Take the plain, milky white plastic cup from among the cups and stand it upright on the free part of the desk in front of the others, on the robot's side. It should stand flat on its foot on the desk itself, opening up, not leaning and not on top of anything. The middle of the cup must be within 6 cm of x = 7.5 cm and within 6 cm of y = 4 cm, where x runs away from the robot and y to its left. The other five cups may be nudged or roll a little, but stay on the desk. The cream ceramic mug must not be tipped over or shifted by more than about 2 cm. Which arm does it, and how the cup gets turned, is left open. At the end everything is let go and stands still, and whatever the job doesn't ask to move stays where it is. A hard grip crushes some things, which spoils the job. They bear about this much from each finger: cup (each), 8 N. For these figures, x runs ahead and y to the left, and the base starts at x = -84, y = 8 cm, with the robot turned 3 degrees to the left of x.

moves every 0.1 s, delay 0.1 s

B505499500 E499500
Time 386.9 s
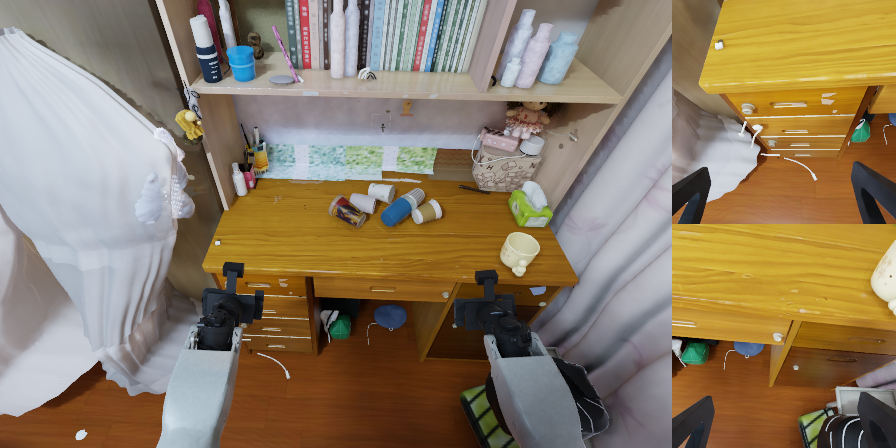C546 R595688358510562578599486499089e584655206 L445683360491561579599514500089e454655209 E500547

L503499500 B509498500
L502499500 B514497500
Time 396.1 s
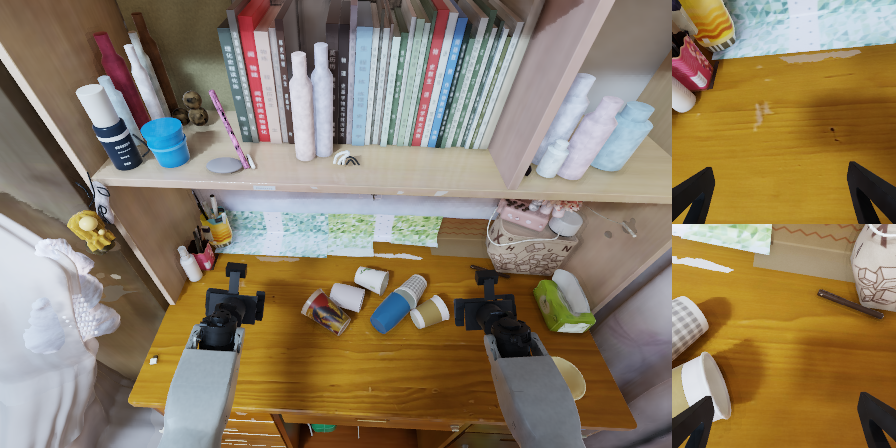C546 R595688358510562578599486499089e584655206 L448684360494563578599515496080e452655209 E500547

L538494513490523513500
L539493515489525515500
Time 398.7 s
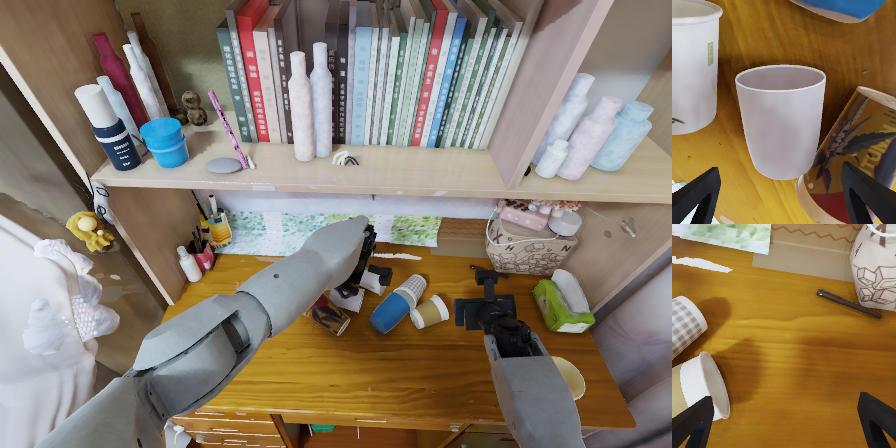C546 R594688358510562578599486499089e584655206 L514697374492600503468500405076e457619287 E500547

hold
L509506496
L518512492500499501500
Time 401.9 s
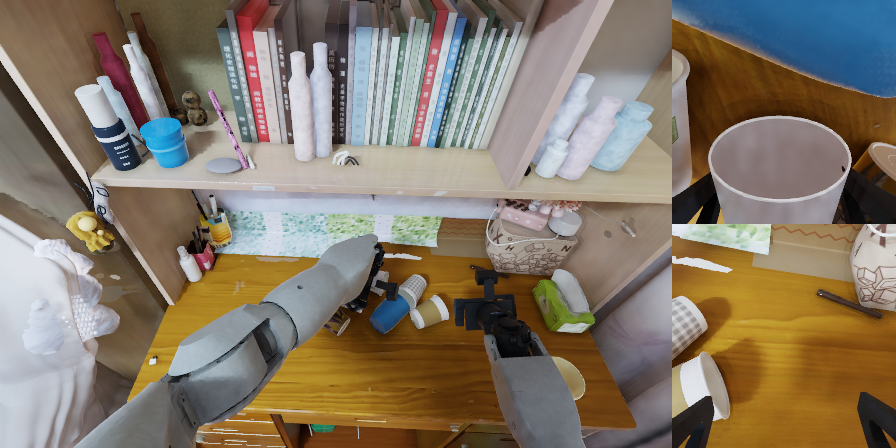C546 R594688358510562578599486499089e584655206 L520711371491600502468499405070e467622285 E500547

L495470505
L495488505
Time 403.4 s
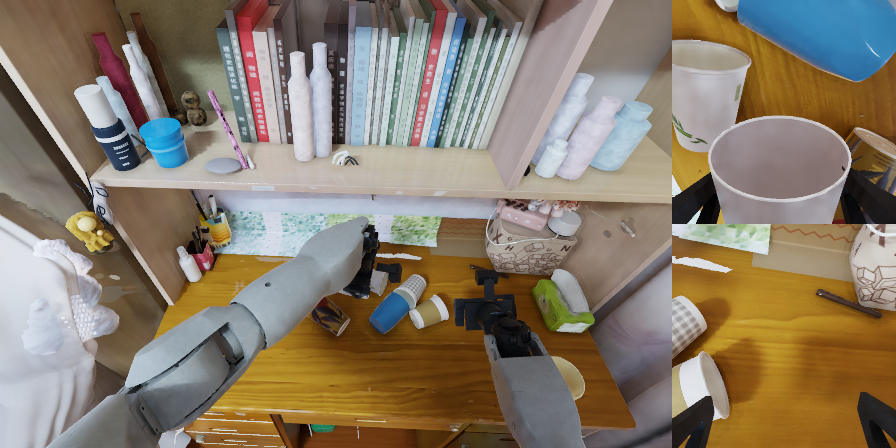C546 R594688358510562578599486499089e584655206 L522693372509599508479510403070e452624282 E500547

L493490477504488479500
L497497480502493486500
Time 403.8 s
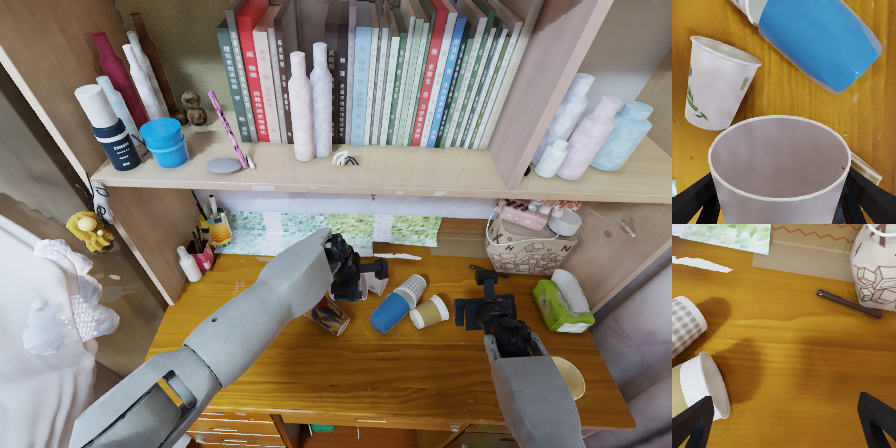C546 R594688358510562578599486499089e584655206 L518689367530594517497518402070e440632269 E500547

L502491485503493486500
L499496487503494490500
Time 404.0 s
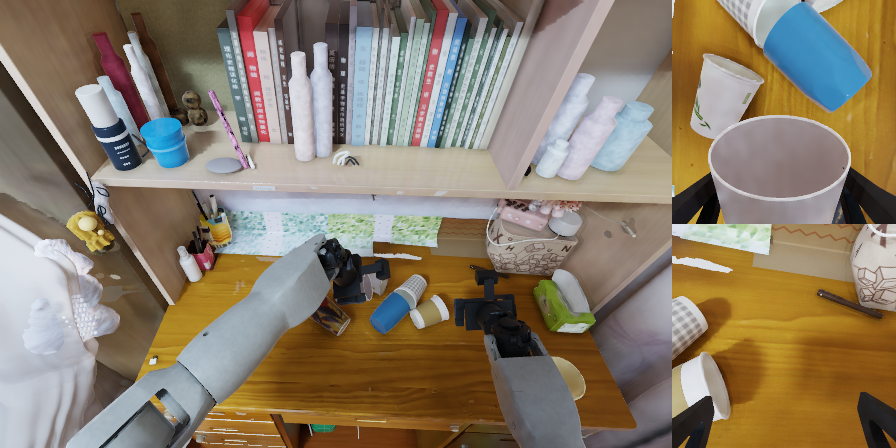C546 R594688358510562578599486499089e584655206 L521686364539589522504522402070e438636263 E500547

L498498483503493487500
L500500483502495489500
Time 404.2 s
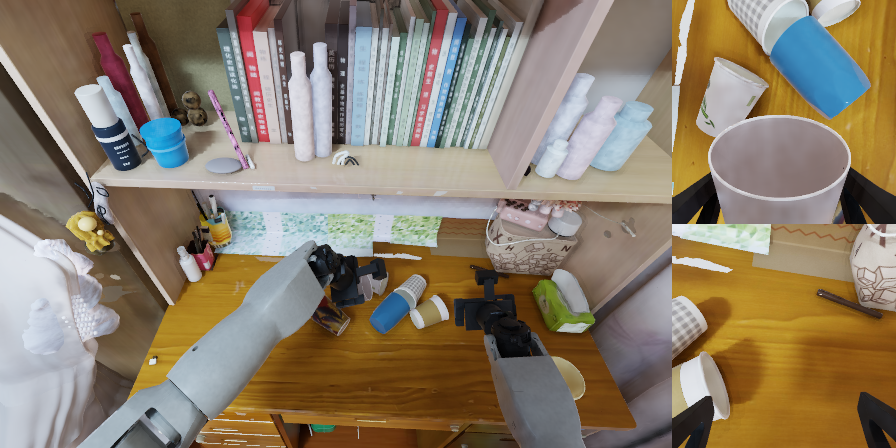C546 R594688358510562578599486499089e584655206 L520685363545586526511524403070e436638257 E500547

L500497481502493487500
L502498484502494489500
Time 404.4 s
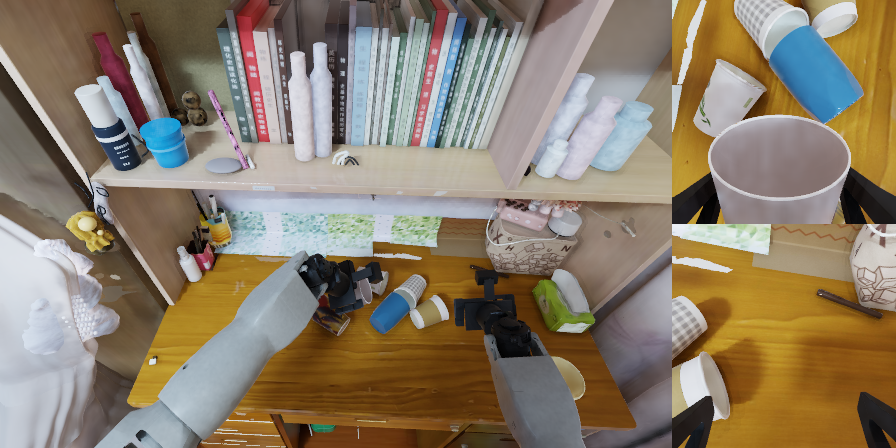C546 R595688358510562578599486499089e584655206 L520684360550581530518524405070e436641251 E500547

L502497482503493486500
L502499484503494488500
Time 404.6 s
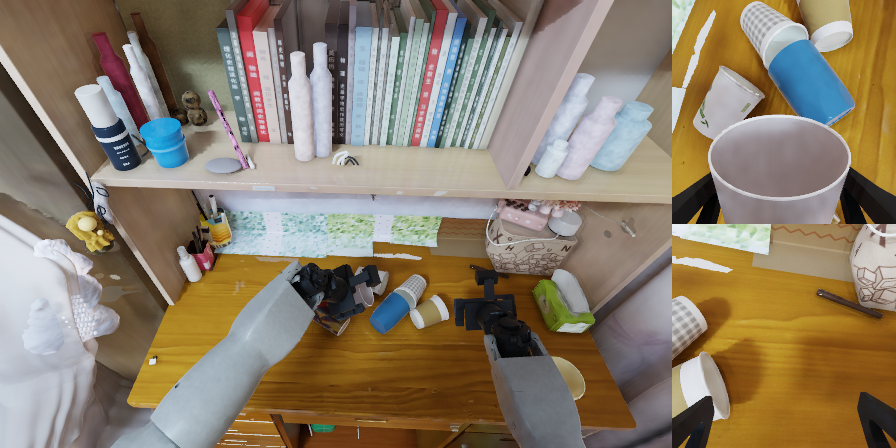C546 R595688358510562578599486499089e584655206 L520683357555576534524524406070e435644245 E500547

L501500480503493487500
L503500482503495489500
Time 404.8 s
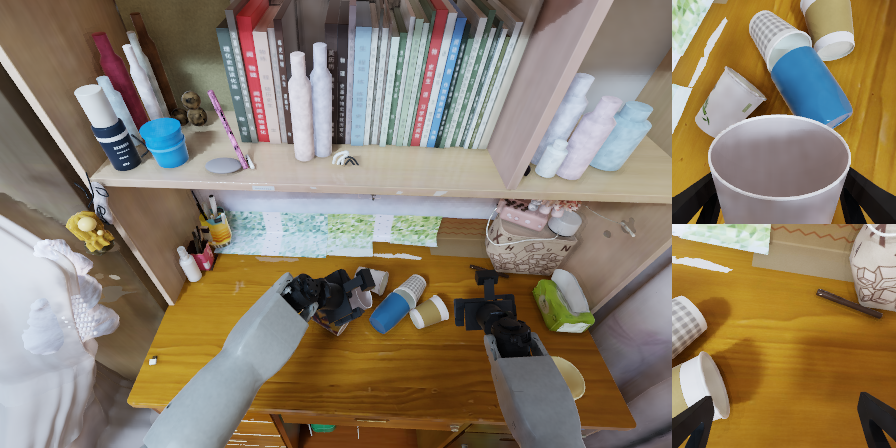C546 R595688358510562578599486499089e584655206 L519683355559570539531525408070e435646238 E500547

L505500480503494486500
L503501484502494488500
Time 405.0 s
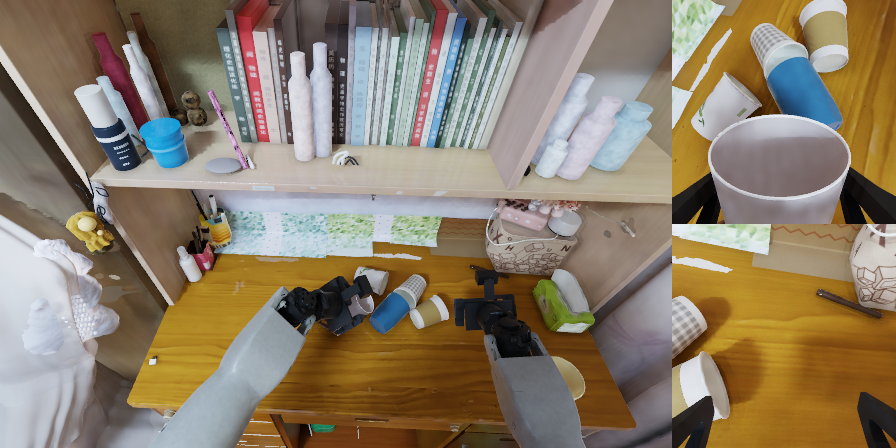C546 R595688358510562578599486499089e584655206 L520683352563564543537524410070e436649231 E500547

L502500481503492485500
L503502483503495488500
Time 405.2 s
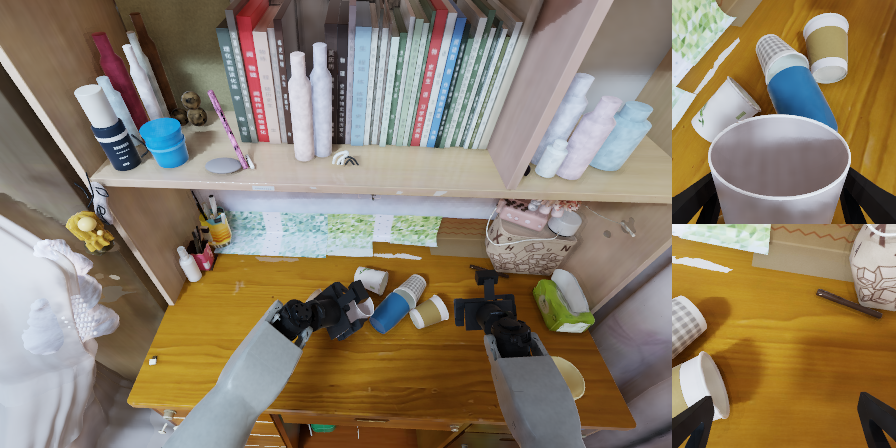C546 R595688358510562578599486499089e584655206 L520683349566558548543522413070e438650224 E500547

L503503481503493485500
L502503486502494489500
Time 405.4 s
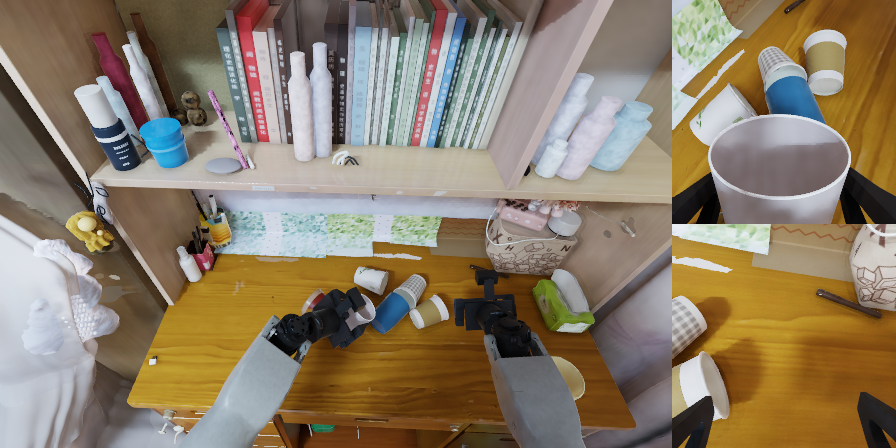C546 R595688358510562578599486499089e584655206 L521683346569550552549521415070e440652218 E500547

L501505483503491484500
L504508479506489479500
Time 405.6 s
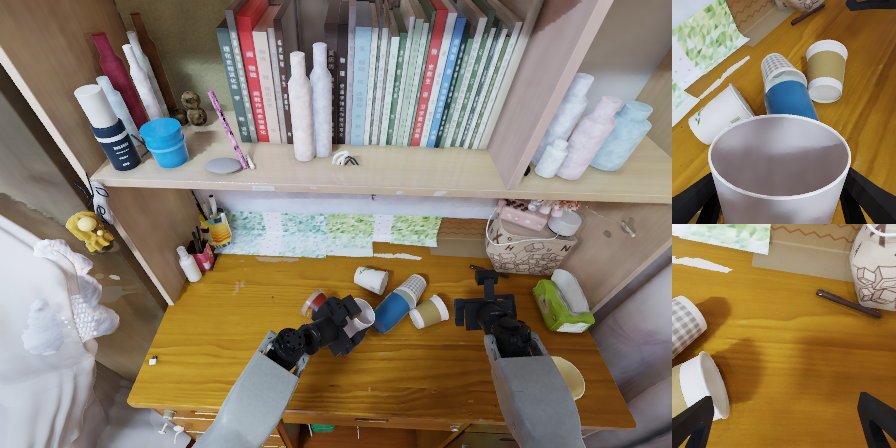C546 R595688358510562578599486499089e584655206 L520684344571543557555518418070e442653211 E500547

L502513476506486475500
L505528472503488477500
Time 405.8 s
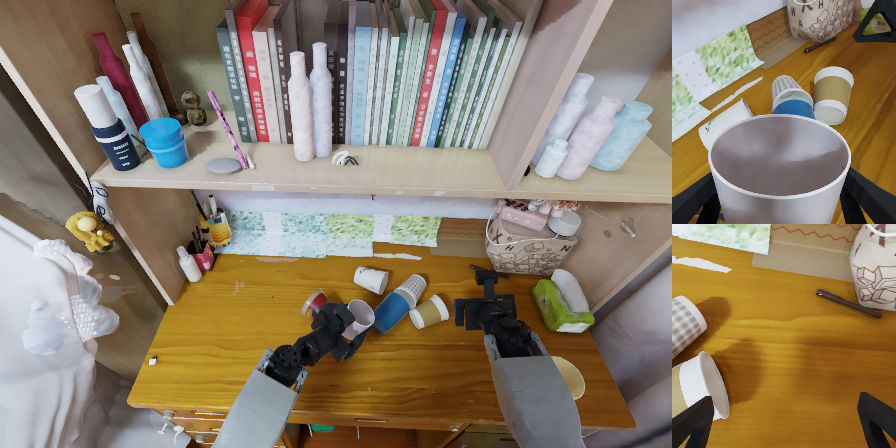C546 R595688358510562578599486499089e584655206 L520683341571527565564514425070e447654203 E500547

L504533477503489478500
L501533489502493488500
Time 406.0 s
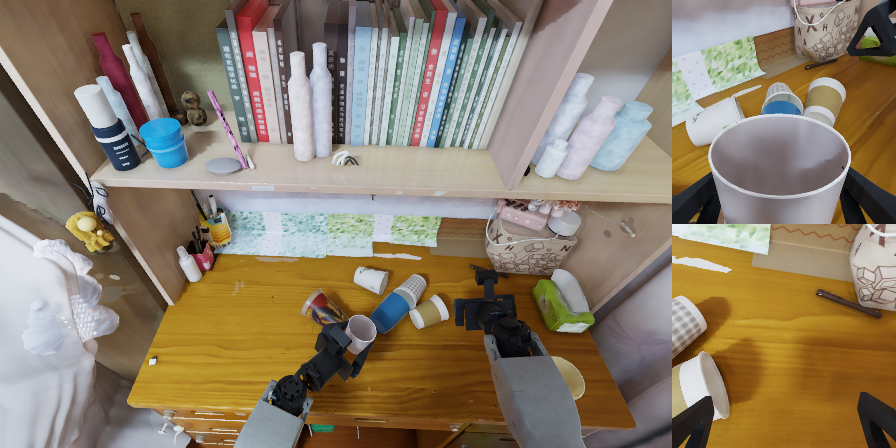C546 R595688358510562578599486499089e584655206 L521687336570517569569507428070e452654197 E500547

L499531497500497496500
L499521501
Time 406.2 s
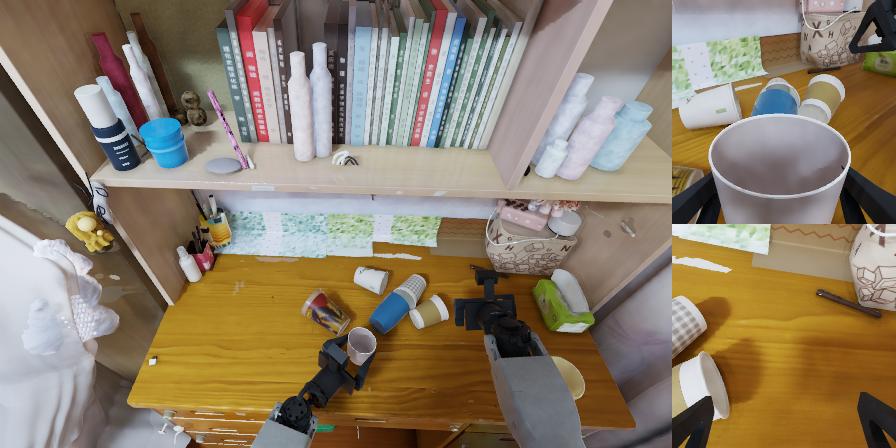C546 R595688358510562578599486499089e584655206 L522697332567509574574499433070e458654194 E500547

L497513505
L498507504
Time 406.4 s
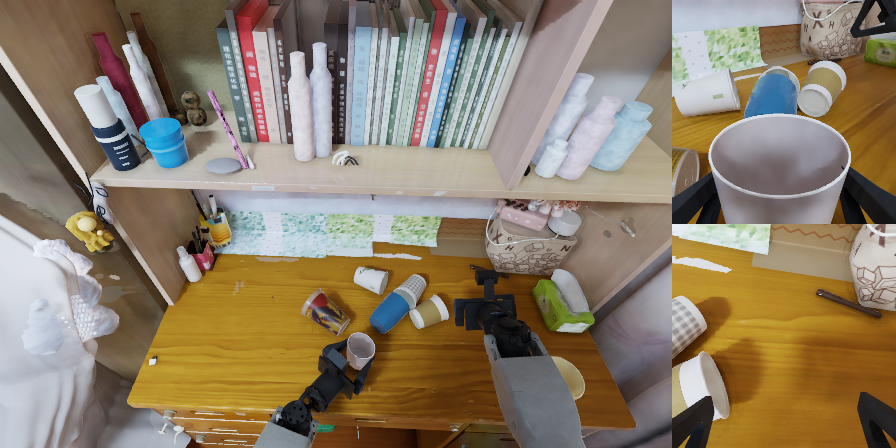C546 R595688358510562578599486499089e584655206 L522701332567510574574499433070e458654195 E500547

L499504503
L500501503
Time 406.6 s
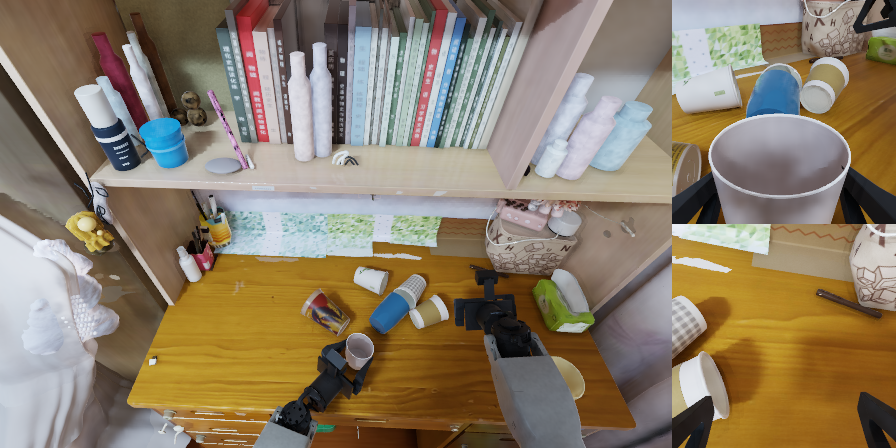C546 R595688358510562578599486499089e584655206 L521703333567509574574500433070e458655196 E500547

L500500503
L499498503
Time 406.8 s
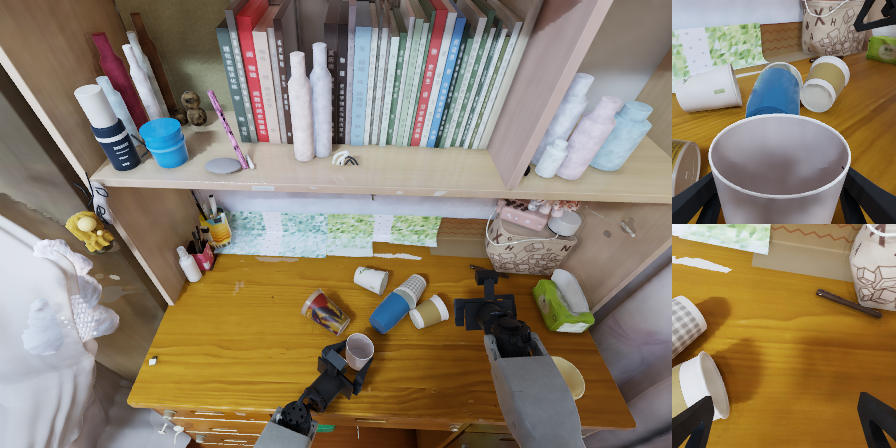C546 R595688358510562578599486499089e584655206 L521703333567509574574500433070e458655196 E500547

L499498502
L499498502
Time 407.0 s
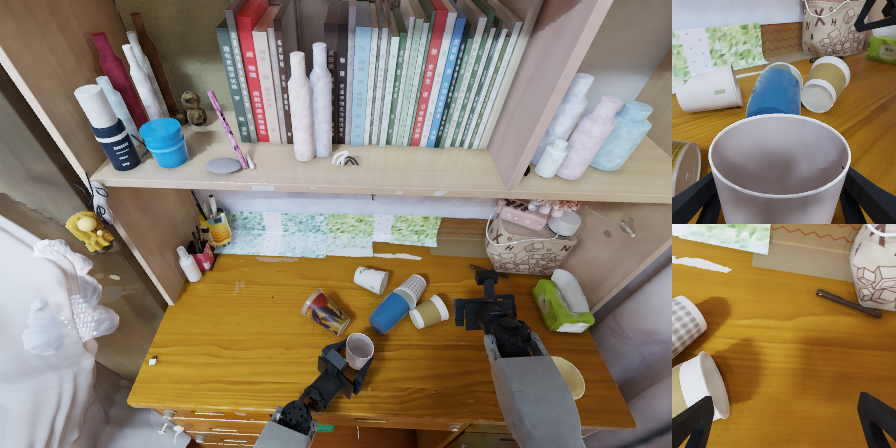C546 R595688358510562578599486499089e584655206 L522703333567509574574500433070e459655196 E500547

L499498501
L499498502
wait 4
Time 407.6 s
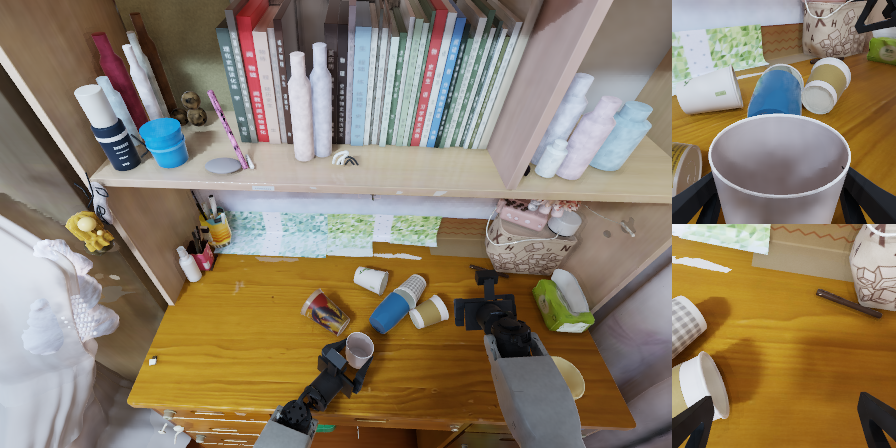C546 R595688358510562578599486499089e584655206 L521703333567509574574500433070e459655197 E500547

hold
L500500500500500500519
L500500500500500500519
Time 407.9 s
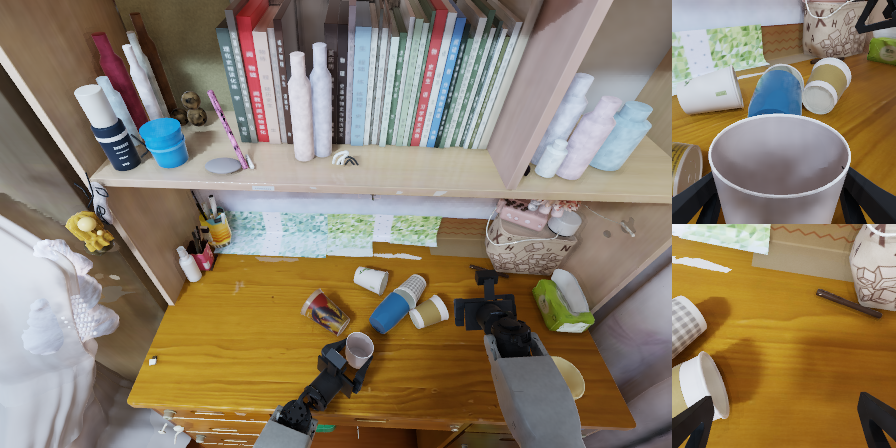C546 R595688358510562578599486499089e584655206 L521703334567509574574500433073e459655197 E500547

L500500500500500500512
hold
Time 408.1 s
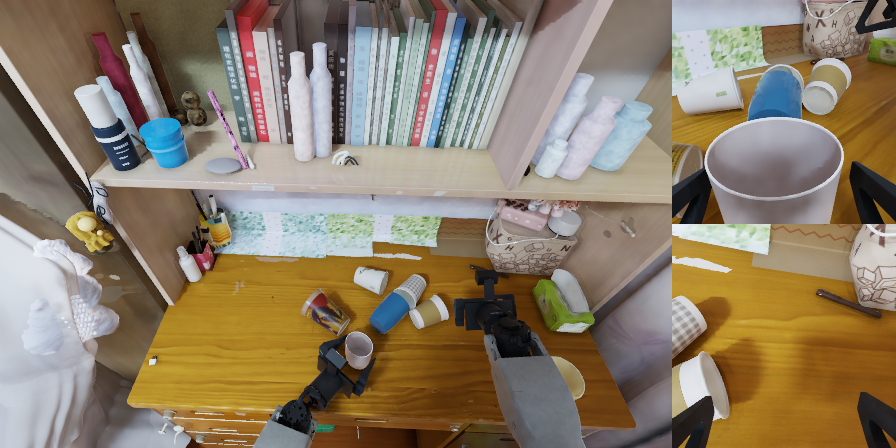C546 R595688358510562578599486499089e584655206 L521703334567509574574500433087e459655197 E500547

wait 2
L494498492
L487496485
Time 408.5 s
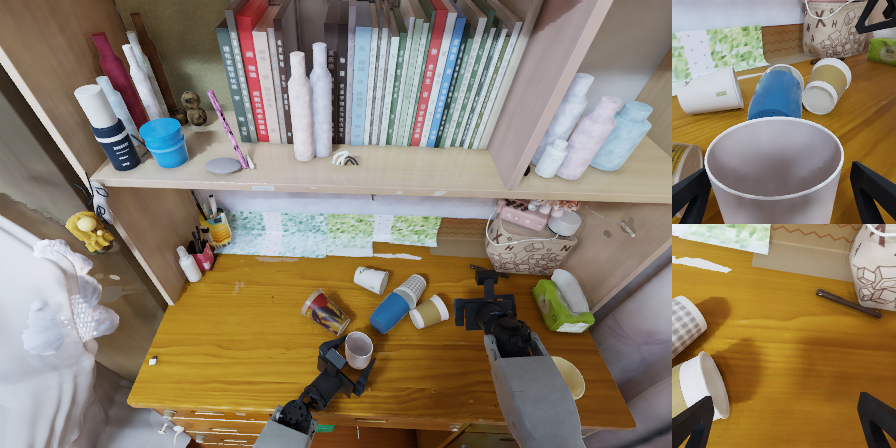C546 R595688358510562578599486499089e584655206 L521703334567509574574500433088e458655196 E500547

L481494476
L477496472
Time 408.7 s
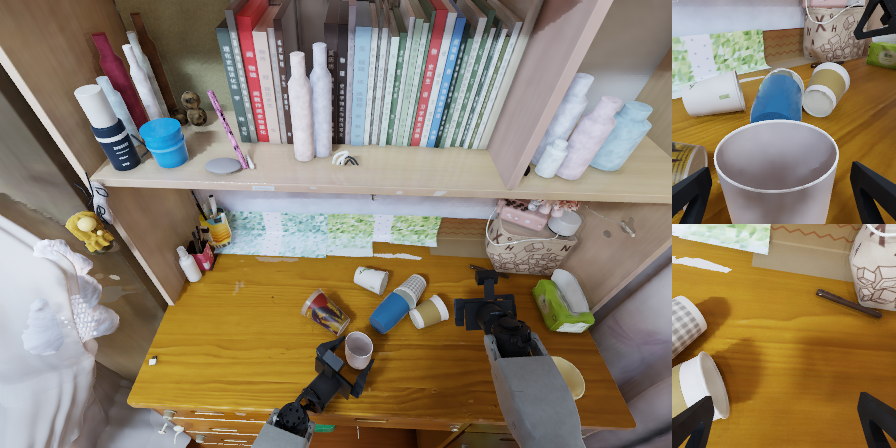C546 R595688358510562578599486499089e584655206 L519701331567508574575499433088e457654193 E500547

L479496474
L489497484
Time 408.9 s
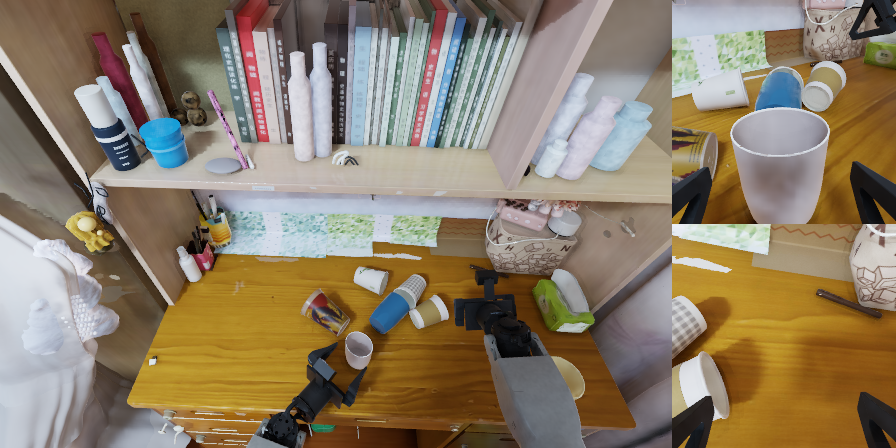C546 R595688358510562578599486499089e584655206 L514700326566508574575500433088e453653188 E500547

L487488482
L481478476
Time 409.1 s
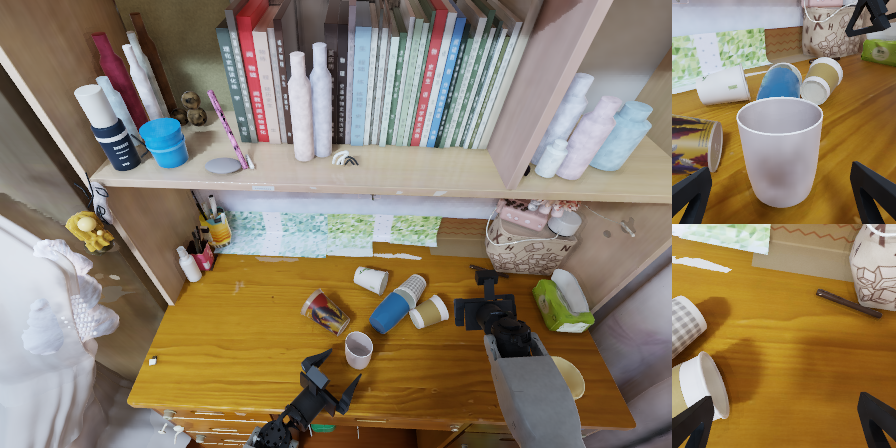C546 R595688358510562578599486499089e584655206 L512700323566508574574500433088e451652186 E500547

L486483480
L492500488
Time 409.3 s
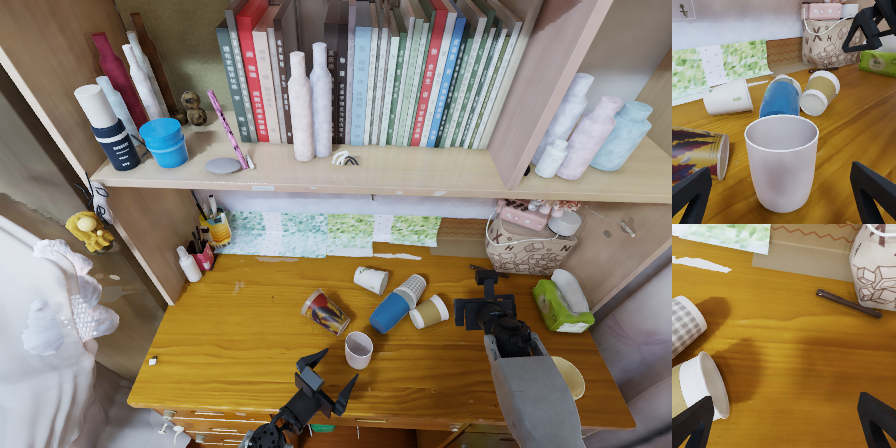C546 R595688358510562578599486499089e584655206 L508693320566507574575500433088e449651181 E500547

L499505496
L503500499
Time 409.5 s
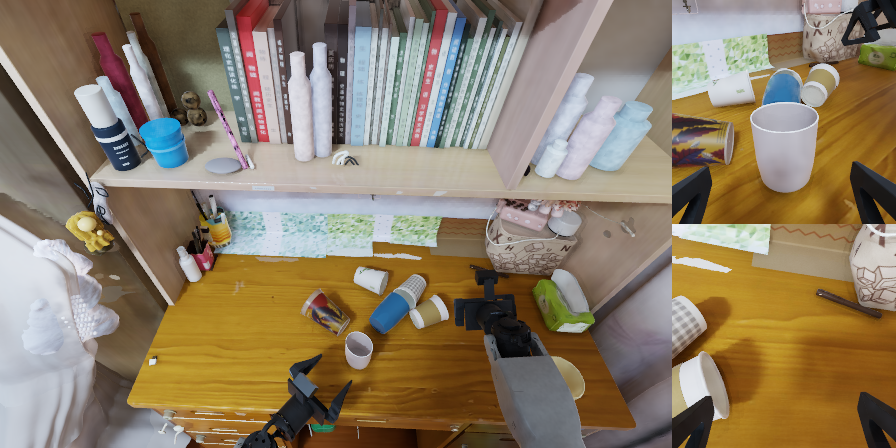C546 R595688358510562578599486499089e584655206 L506694318566509574575500434088e446650178 E500547

L503499499
L503499499
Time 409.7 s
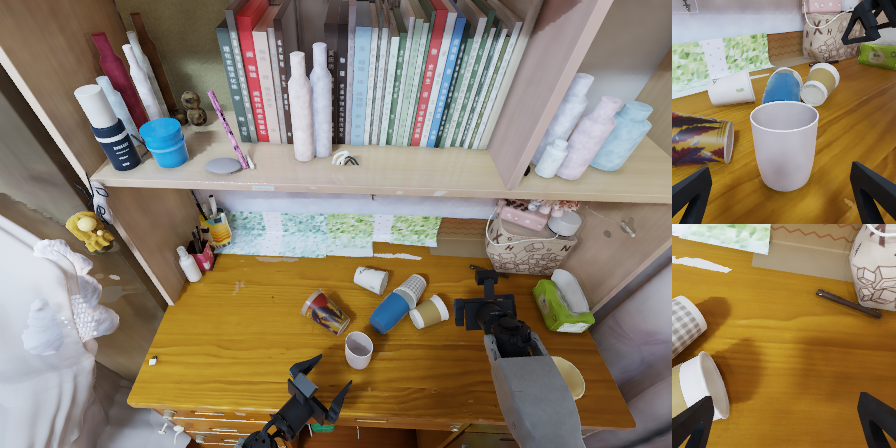C546 R595688358510562578599486499089e584655206 L506695318566509574575500434088e447650178 E500547

L502499499
hold
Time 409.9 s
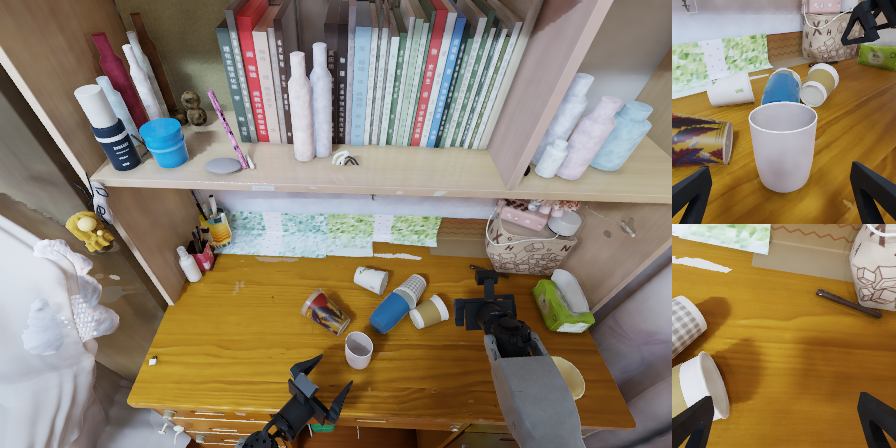C546 R595688358510562578599486499089e584655206 L506694318566509574575500433088e447650178 E500547

hold
hold
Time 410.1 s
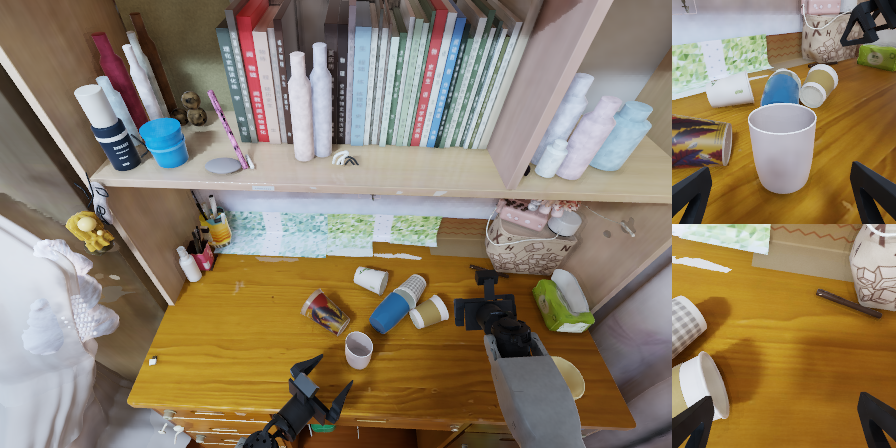C546 R595688358510562578599486499089e584655206 L507694318566508574575500433088e447650178 E500547

hold
hold
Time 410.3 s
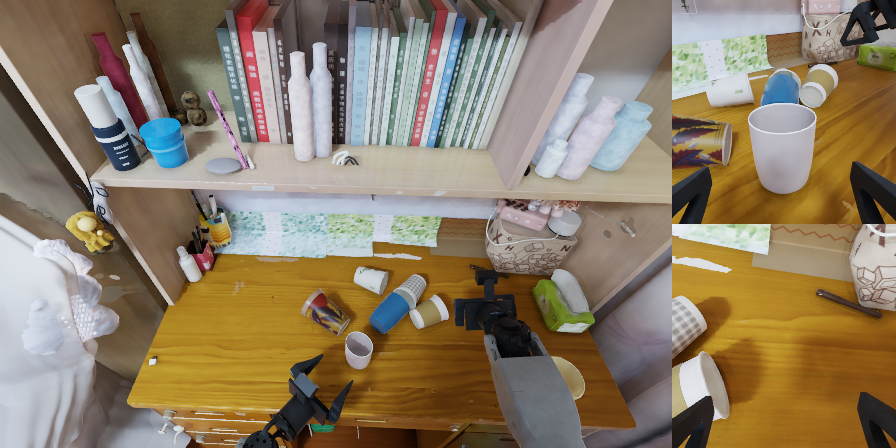C546 R595688358510562578599486499089e584655206 L507694318566508574575500433088e447650178 E500547

hold
hold
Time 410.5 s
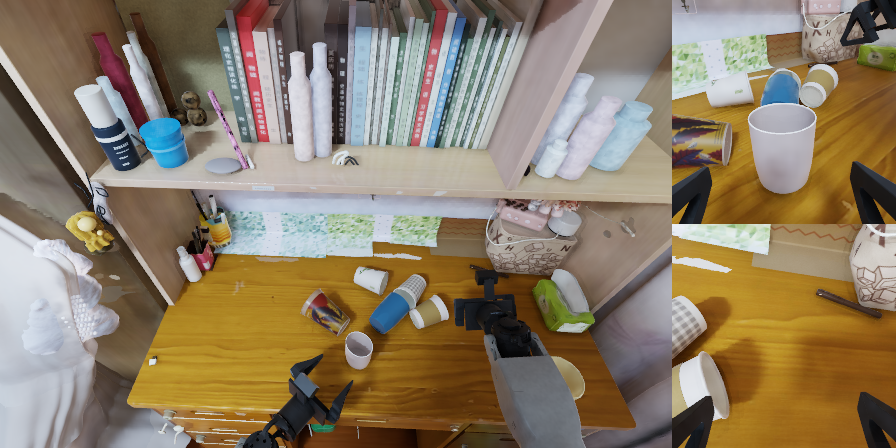C546 R595688358510562578599486499089e584655206 L507694318566509574575500433088e447650178 E500547

hold
hold
